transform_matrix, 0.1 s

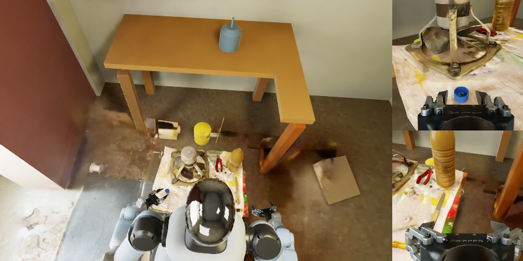R 286 -340 143, 76 19 -62, 25 -97 1, 103. L 340 256 32, 66 -56 -50, -65 -76 0, 53. Camera -139 35 1568, 54 3 -84, 7 -100 1
right matrix: 0.599 0.254 0.759 0.286 0.169 -0.967 0.190 -0.340 0.783 0.014 -0.622 0.143; gripper: 0.103
left matrix: 0.384 -0.645 0.660 0.340 -0.323 -0.764 -0.559 0.256 0.865 0.002 -0.502 0.032; gripper: 0.053

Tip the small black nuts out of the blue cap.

left matrix: 0.385 -0.642 0.663 0.345 -0.319 -0.767 -0.557 0.251 0.866 0.003 -0.500 0.027; gripper: 0.052
